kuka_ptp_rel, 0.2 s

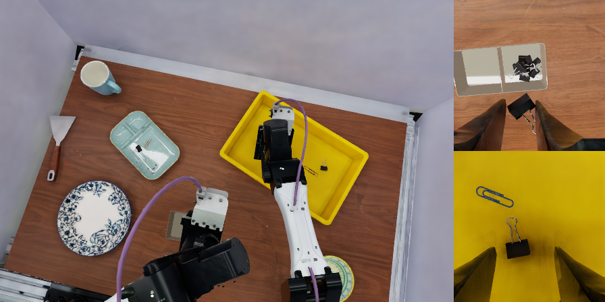R joints 19 142 124 -37 8 10, 562 -132 37, 57 5 -82, 10 -100 1, 46. L joints -54 114 123 -77 -26 -47, 296 -7 219, 54 0 -84, -2 -100 -1, 23. Camera 347 -47 882, 20 5 -98, 21 -98 0

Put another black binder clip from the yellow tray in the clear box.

R: PTP_REL {A1 0.20, A2 -0.11, A3 -0.89, A4 0.53, A5 -0.55, A6 -0.01}
R: GRIP(47.2)
L: PTP_REL {A1 -0.60, A2 -2.16, A3 -15.75, A4 13.41, A5 1.12, A6 2.30}
L: GRIP(0.0)
